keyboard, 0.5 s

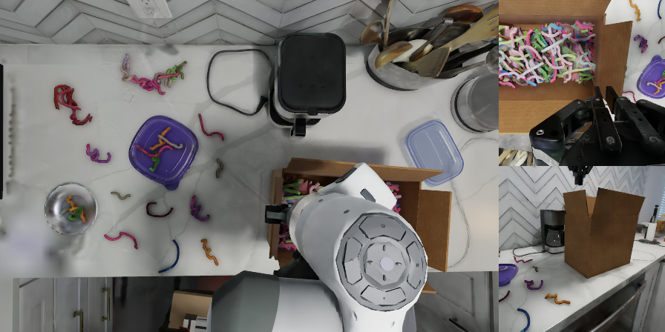R 101 602 -59, 1 100 1, -100 0 7, 13. Camera 967, 3 100 3, 100 -3 0

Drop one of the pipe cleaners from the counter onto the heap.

> a52 f3 w53 q3 z43
